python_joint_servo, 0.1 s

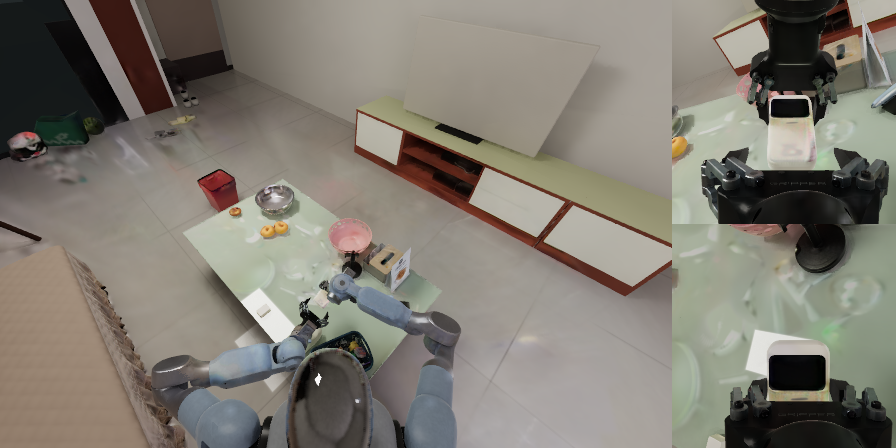R joints 8 68 -45 89 143 8 72, 587 37 205, 43 21 -88, -45 -79 -41, 64. L joints 13 -38 52 -123 -56 29 -51, 511 70 231, 86 -26 -44, -45 -79 -42, 94. Camera -74 -6 1340, 69 1 -72, 2 -100 1
right.servo_j([0.141, 1.179, -0.793, 1.556, 2.500, 0.142, 1.255])
right.gripper.move(0.064)
left.servo_j([0.235, -0.663, 0.909, -2.154, -0.974, 0.505, -0.882])
left.gripper.move(0.094)

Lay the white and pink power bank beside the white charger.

right.servo_j([0.144, 1.179, -0.788, 1.558, 2.499, 0.144, 1.252])
right.gripper.move(0.024)
left.servo_j([0.231, -0.663, 0.913, -2.154, -0.976, 0.502, -0.883])
